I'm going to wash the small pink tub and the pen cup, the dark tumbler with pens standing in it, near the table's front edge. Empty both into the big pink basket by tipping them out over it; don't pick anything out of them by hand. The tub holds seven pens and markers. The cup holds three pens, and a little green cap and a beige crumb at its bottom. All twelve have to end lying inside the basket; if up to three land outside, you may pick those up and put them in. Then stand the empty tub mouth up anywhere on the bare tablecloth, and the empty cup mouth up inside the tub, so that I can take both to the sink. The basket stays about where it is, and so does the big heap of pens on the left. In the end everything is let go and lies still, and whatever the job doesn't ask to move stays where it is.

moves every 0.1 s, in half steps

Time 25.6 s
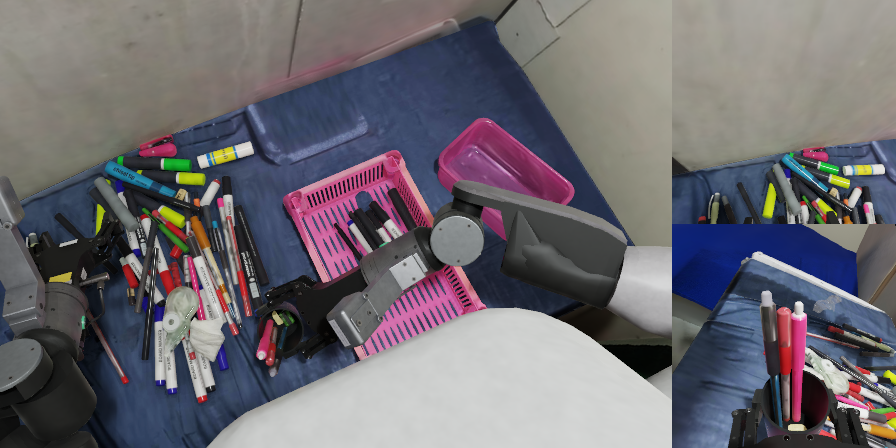C571 R480693280419547466446461575057e607648274 L418675308479561576596497529070e452663185

R587504613535486501490e538456527
R586504615536488503490e533458520
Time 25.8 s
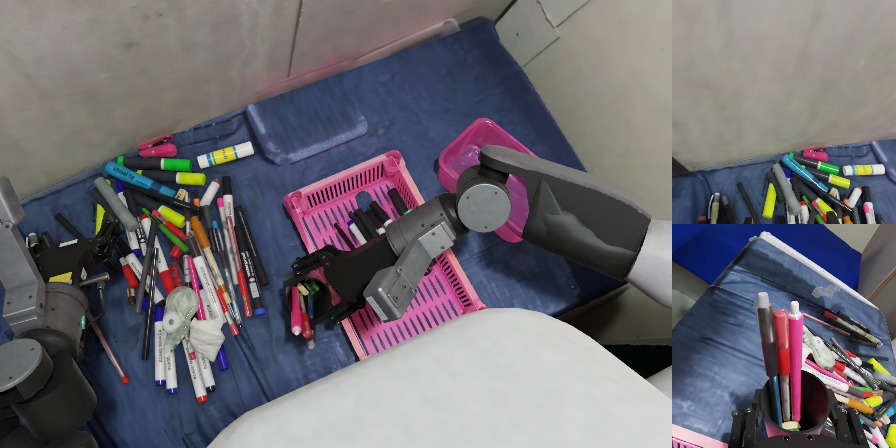C571 R489693291420550467443452566057e611643277 L418675308479561576596497529070e452663185

R588504615536490503490
R586506608534490503490
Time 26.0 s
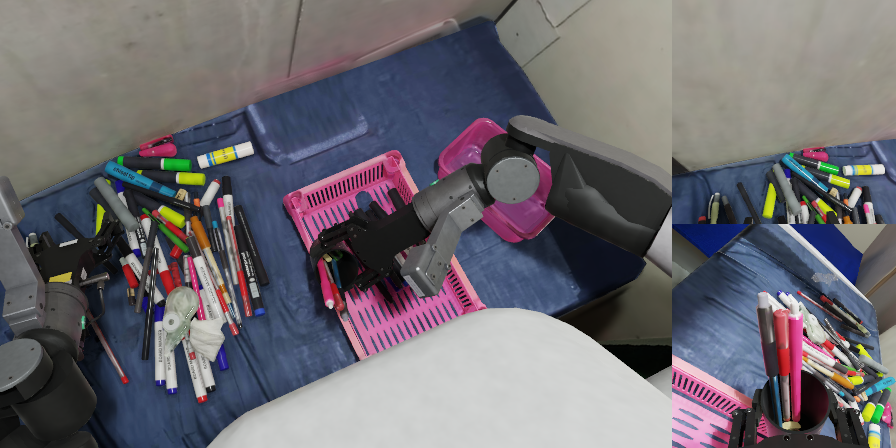C571 R498694301420552469441443557057e614639278 L418675308479561576596497529070e452663185

R582504608536490503490
R562506586538492504490
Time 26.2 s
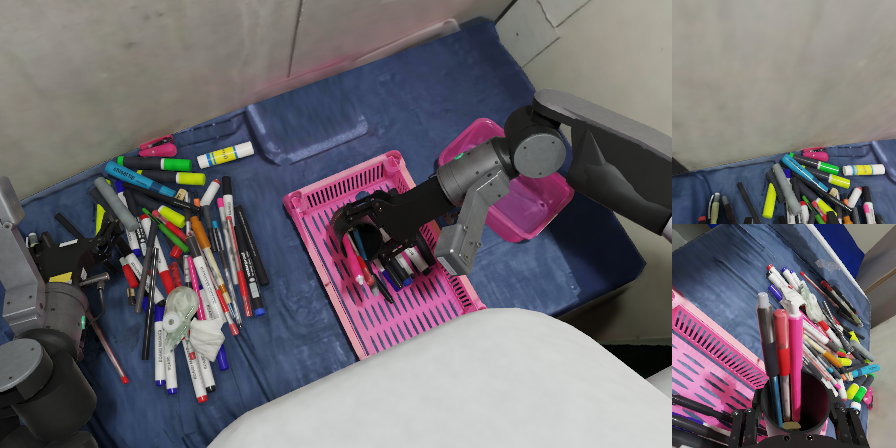C571 R505695311421555474440435546057e616636280 L418675308479561576596497529070e452663185

R547506566541496508490
R523508531541498512490
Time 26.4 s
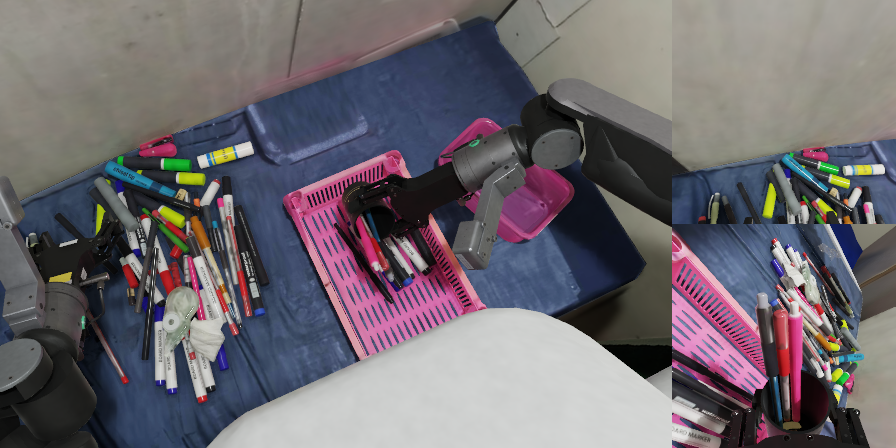C571 R509695317419556481441426534057e618635278 L418675308479561576596497529070e452663185

R511514514542500513490
R501510498542498515490e509526438
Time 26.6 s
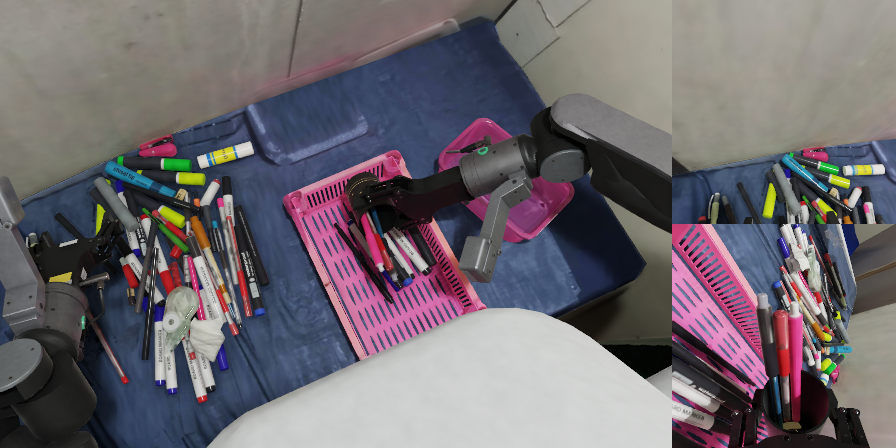C571 R510697319417555490445419520057e619636274 L418675308479561576596497529070e452663185

R500510496541500517490e504528434
R497510497540502518490
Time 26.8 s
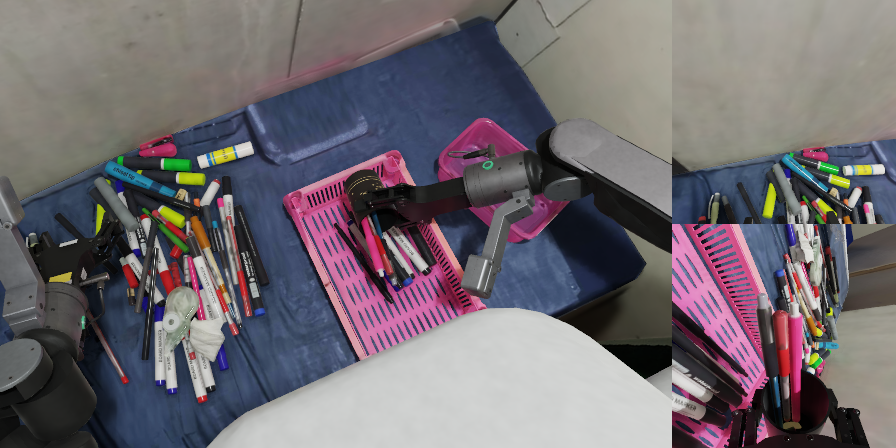C571 R509697319414550498450414506057e620639267 L418675308479561576596497529070e452663185

R500512496539502516490
R500506496538502513490
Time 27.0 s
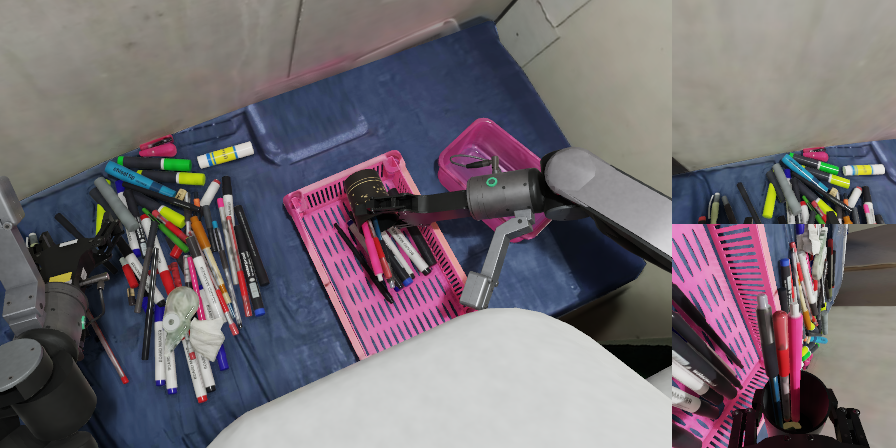C571 R509698320411546506454411493057e620640262 L418675308479561576596497529070e452663185

R500500496538500513490
R500494496535500514490
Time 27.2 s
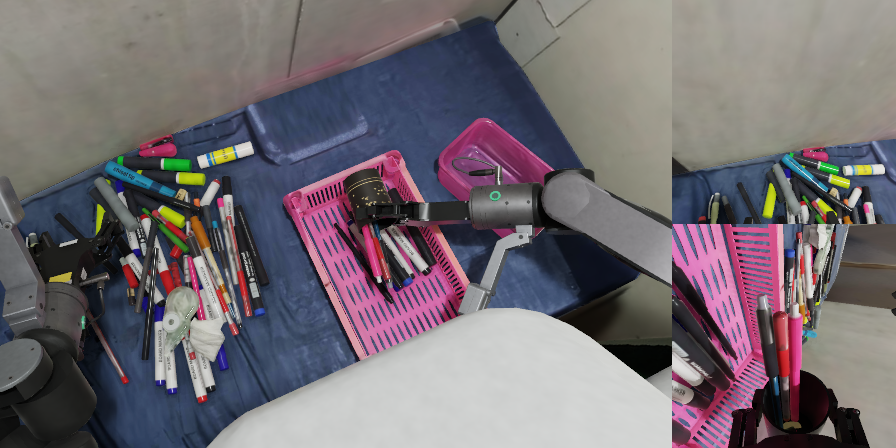C571 R509698319409540512458411480057e621640259 L418675308479561576596497529070e452663185

R500494496534500513490
R500492496532500512490
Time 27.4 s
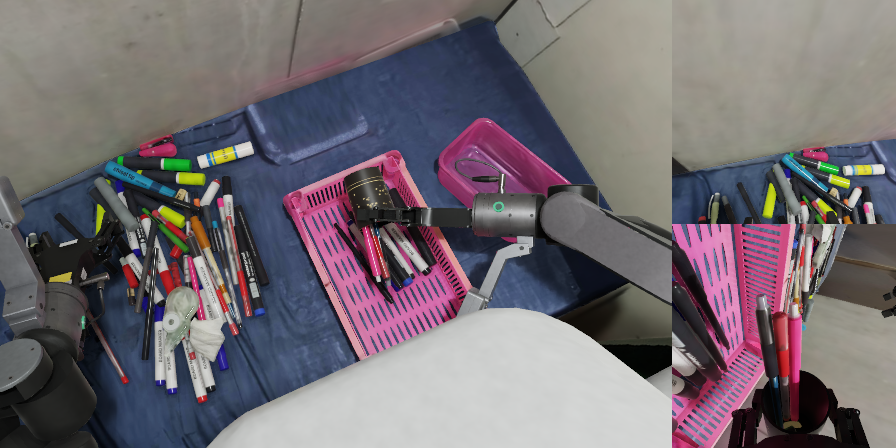C571 R509697320407533517463413468057e621640257 L418675308479561576596497529070e452663185

R500492496532500512490
R502484496533502511490
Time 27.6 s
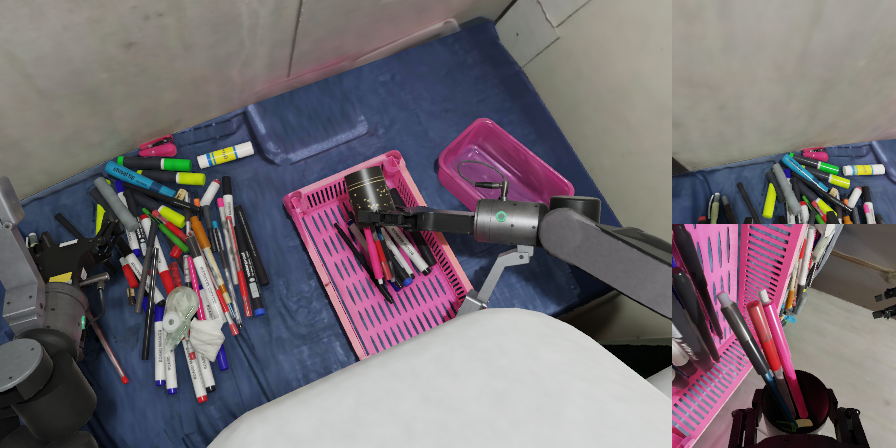C571 R509695320406527521466416457057e621640255 L418675308479561576596497529070e452663185

R503476495533502511490
R501462494534500511490
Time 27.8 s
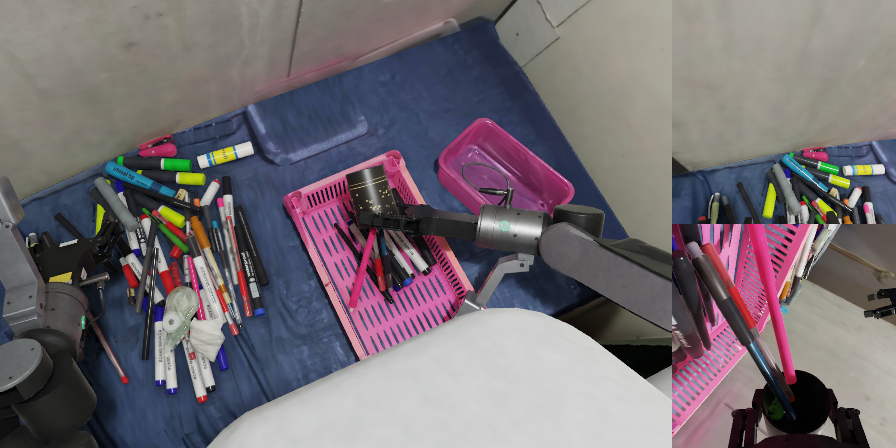C571 R509692319405521524469421447057e622640253 L418675308479561576596497529070e452663185

R500454496534500511490
R502452496532500512490
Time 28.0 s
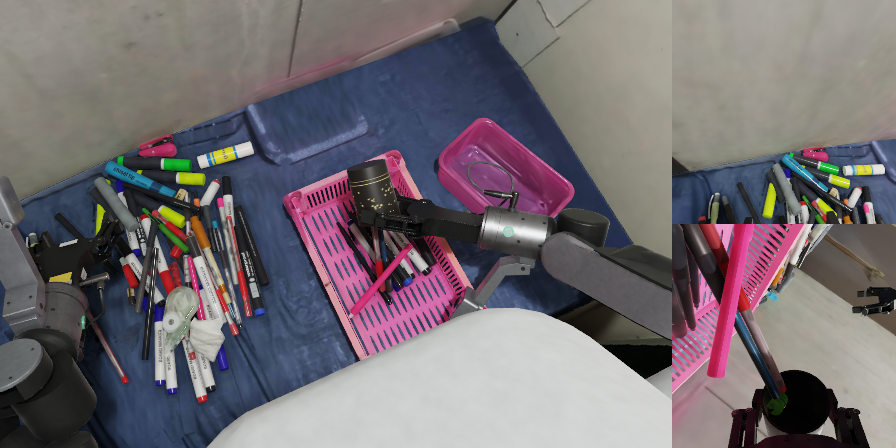C571 R509687319404514526473427437057e622639252 L418675308479561576596497529070e452663185

R502456496528500511490
R501470498519500507490
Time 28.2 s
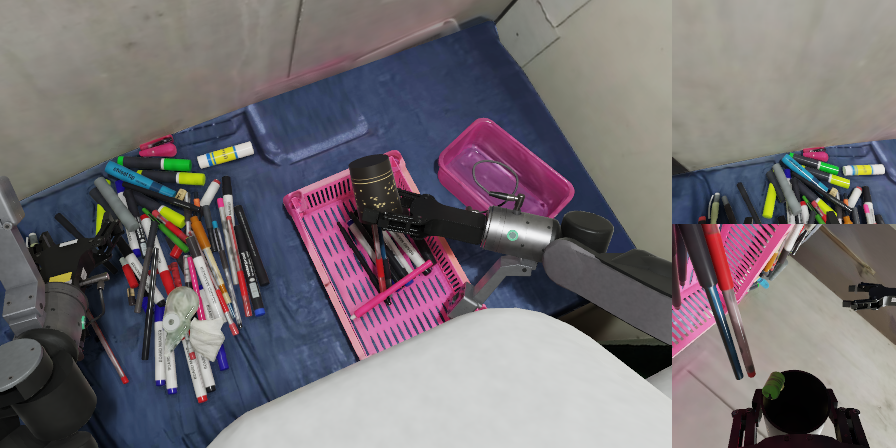C571 R509684319404508527475432431057e622639251 L418675308479561576596497529070e452663185

R501480498513500506490
R500490500507500503490
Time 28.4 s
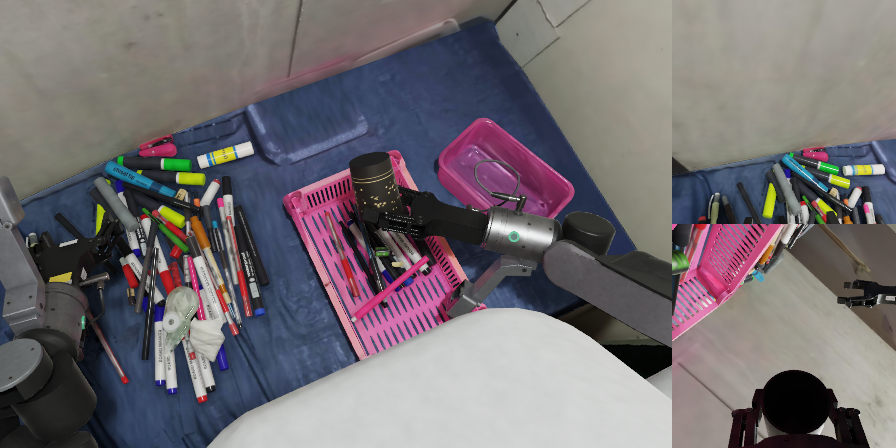C571 R509682318404505527476434428057e622639250 L418675308479561576596497529070e452663185

hold
hold
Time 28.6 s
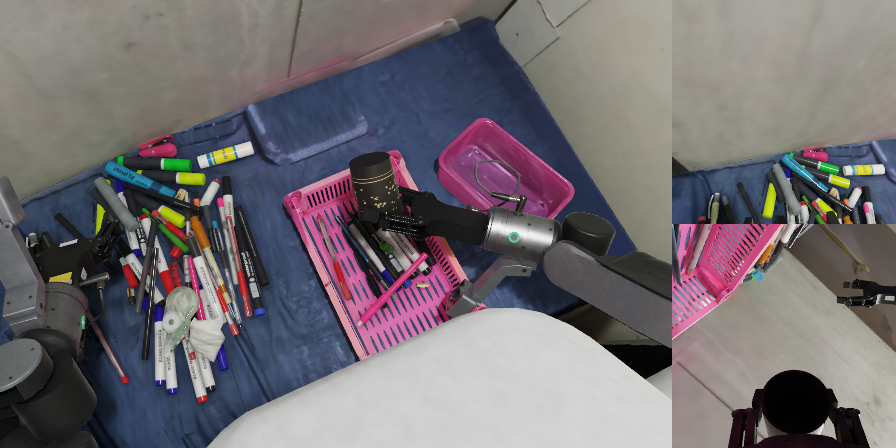C571 R509682318404505527476435428057e622639250 L418675308479561576596497529070e452663185

hold
hold
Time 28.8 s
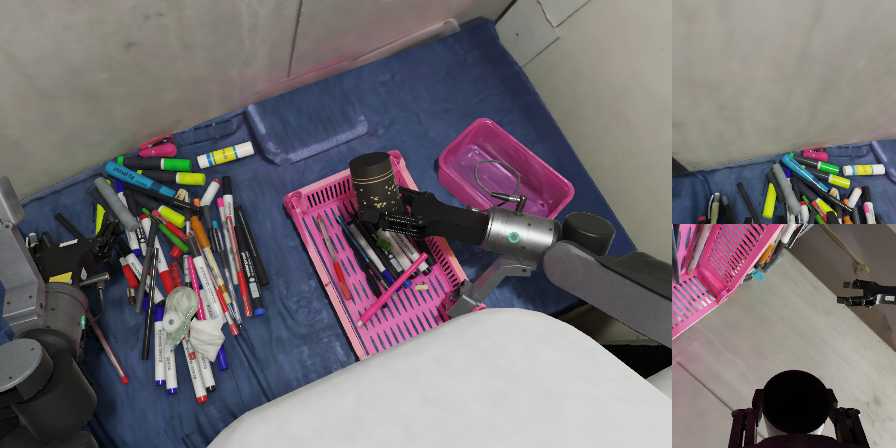C571 R509682318404505527476435428057e622639250 L418675308479561576596497529070e452663185

hold
hold
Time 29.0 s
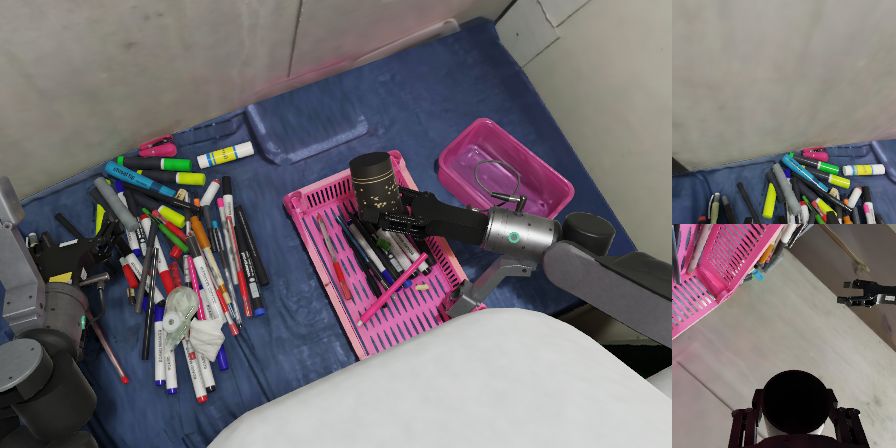C571 R509682318404505527476435428057e622639250 L418675308479561576596497529070e452663185

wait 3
R507502503490504502490
R515502507481506507490
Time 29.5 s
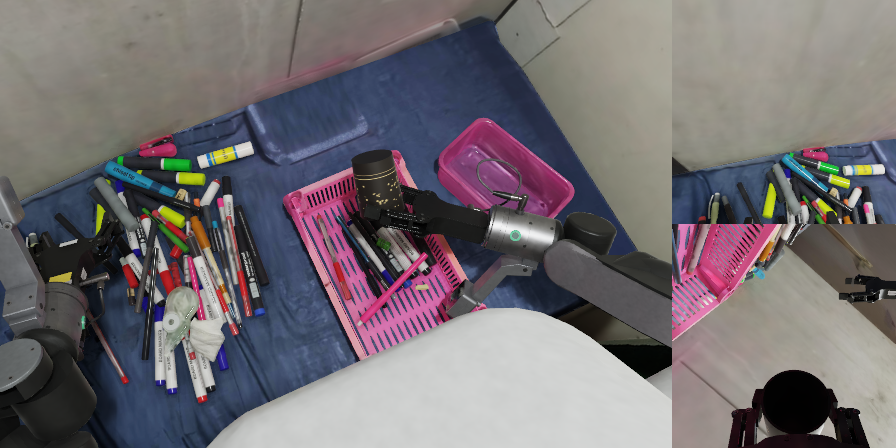C571 R510682319404505529476431431057e622639250 L418675308479561576596497529070e452663185

R528506511465510514490
R539510516451514519490
